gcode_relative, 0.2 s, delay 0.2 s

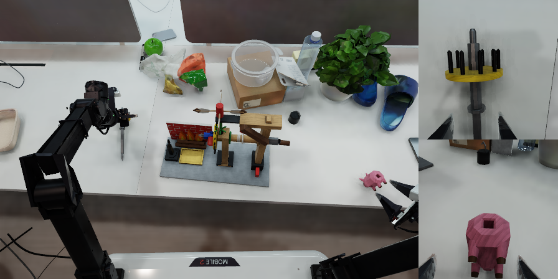R 227 -510 67, 78 54 -30, 56 -83 -3, 63. L 495 329 74, 43 3 -90, 8 -100 1, 35. Camera -20 -14 863, 48 3 -88, -2 -100 -4

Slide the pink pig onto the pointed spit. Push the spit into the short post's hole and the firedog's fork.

T1 G91 G1 X-0.6 Y-3.2 Z-5.3 A-0.3 B-0.7 C-0.5 S63.8
T2 G91 G1 X0.6 Y-0.3 Z0.1 A0.0 B0.0 C0.0 S36.4
